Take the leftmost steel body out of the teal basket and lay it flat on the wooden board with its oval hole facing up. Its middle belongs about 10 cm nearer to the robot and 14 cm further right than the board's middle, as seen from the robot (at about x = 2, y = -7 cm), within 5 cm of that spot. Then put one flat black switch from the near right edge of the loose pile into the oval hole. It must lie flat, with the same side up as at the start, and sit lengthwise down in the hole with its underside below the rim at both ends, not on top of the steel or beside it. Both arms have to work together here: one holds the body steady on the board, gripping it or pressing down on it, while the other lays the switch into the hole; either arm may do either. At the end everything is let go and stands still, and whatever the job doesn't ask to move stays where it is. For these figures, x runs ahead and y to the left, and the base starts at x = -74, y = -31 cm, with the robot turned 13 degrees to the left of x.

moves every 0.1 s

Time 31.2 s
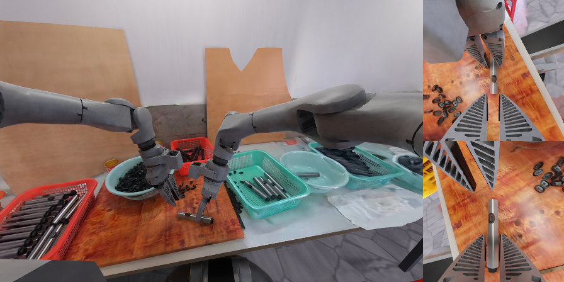C527 R484644366467593483524526594030e563536325 L463627371526596494477501403023e402503313 E500527

R503489503
R505484505
R513474505
R520467505
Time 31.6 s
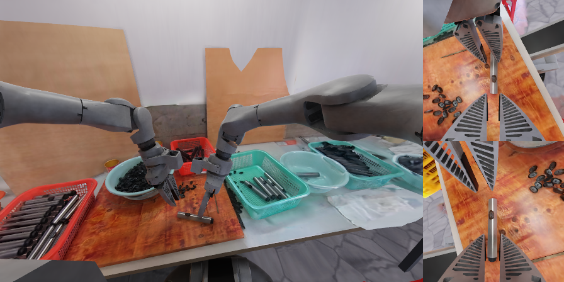C527 R488637367467593483523526594030e566531326 L463627371526596494477501403023e402503313 E500527

R522468505
R521471504
R513483502
R504493502
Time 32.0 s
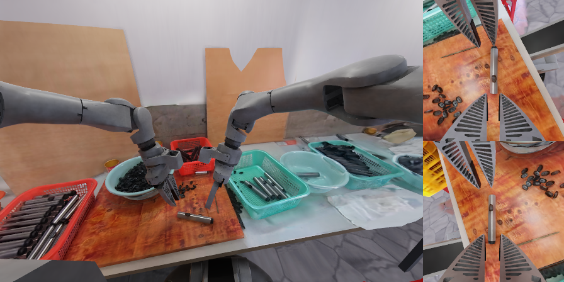C527 R494629368467593483524525594030e573525326 L463627371526596494477501403023e402503313 E500527

R500498499
hold
hold
hold
